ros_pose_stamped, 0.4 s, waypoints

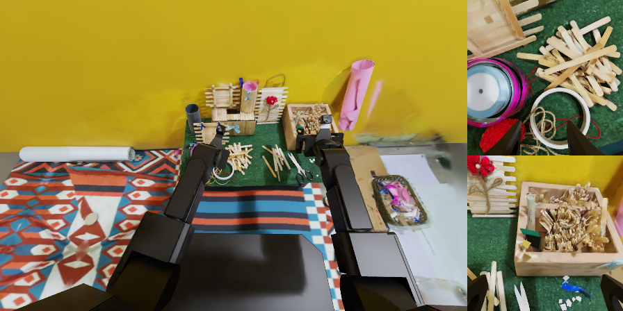R 603 -264 173, 84 -8 -54, -1 -99 12, 99. L 558 83 105, 49 -11 -87, -31 -95 -5, 39. Base. Camera 220 23 692, 50 0 -86, 1 -100 0
right_pose: {position: {x: 0.6032, y: -0.2636, z: 0.1730}, orientation: {x: 0.876, y: 0.023, z: 0.478, w: 0.058}}
right_gripper: {position: 0.0994}
left_pose: {position: {x: 0.5578, y: 0.0828, z: 0.1055}, orientation: {x: 0.953, y: -0.158, z: 0.259, w: 0.017}}
left_gripper: {position: 0.0394}
base: {forward: 0.0000, left: 0.0000, turn_left: 0.000}

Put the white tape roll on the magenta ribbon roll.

left_pose: {position: {x: 0.5482, y: 0.0427, z: 0.0905}, orientation: {x: 0.955, y: -0.178, z: 0.232, w: 0.044}}
left_gripper: {position: 0.0390}
base: {forward: -0.0004, left: 0.0001, turn_left: 0.000}
